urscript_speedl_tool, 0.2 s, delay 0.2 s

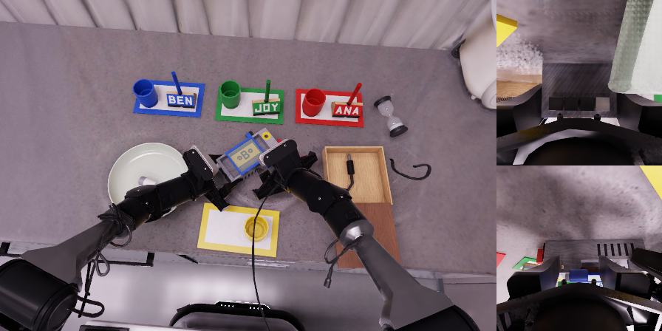R 59 713 268, -40 72 56, -82 -1 -57, 51. L -44 730 262, 70 51 50, -59 0 81, 70. Camera 762, 1 94 35, 100 -1 0

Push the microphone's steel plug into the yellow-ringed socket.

speedl(in_tool([0.033, 0.016, -0.110, -0.09, 0.22, 0.14]), a=5) # right
rq_move(99) # right
speedl(in_tool([0.001, -0.003, -0.001, 0.03, 0.00, 0.02]), a=5) # left
rq_move(0) # left
